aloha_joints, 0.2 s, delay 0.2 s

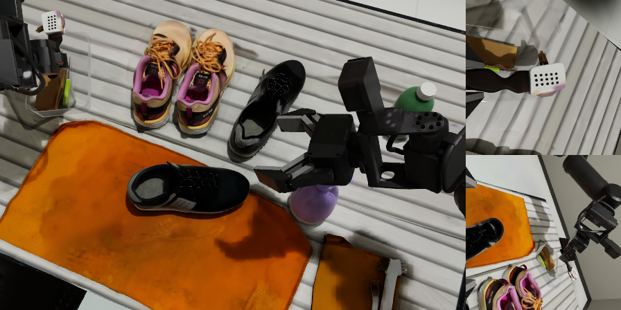R joints -97 -46 112 -111 -88 13 26, 380 41 267, -10 88 -46, 95 -5 -30, 92. L joints -12 45 12 -94 103 70 68, 455 474 144, 42 21 -88, 44 -90 -1, 26. Camera 163 16 826, 32 11 -94, 33 -94 0
[-0.215, 0.791, 0.202, -1.649, 1.791, 1.214, 1.180, 0.24, -1.690, -0.802, 1.962, -1.935, -1.544, 0.220, 0.453, 0.86]

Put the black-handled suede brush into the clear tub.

[-0.215, 0.791, 0.202, -1.649, 1.791, 1.214, 1.180, 0.00, -1.934, -0.840, 2.216, -1.900, -1.200, 0.201, 0.642, 0.87]
